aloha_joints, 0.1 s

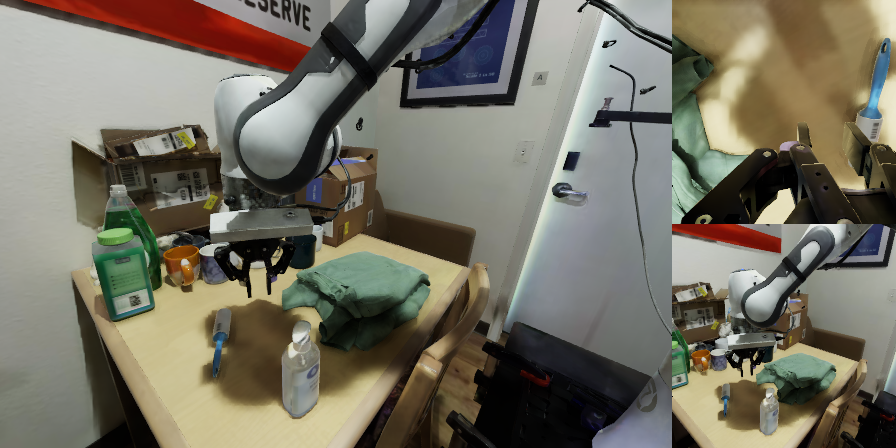R joints -1 21 19 -120 -16 141 58, 564 174 143, 4 -4 -100, 49 87 -2, 28. Camera 189 407 424, 61 -72 -33, -75 -66 5
[-0.017, 0.373, 0.334, -2.090, -0.280, 2.456, 1.010, 0.33]

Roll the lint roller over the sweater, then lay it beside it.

[0.029, 0.513, 0.366, -1.913, -0.219, 2.372, 1.044, 0.60]
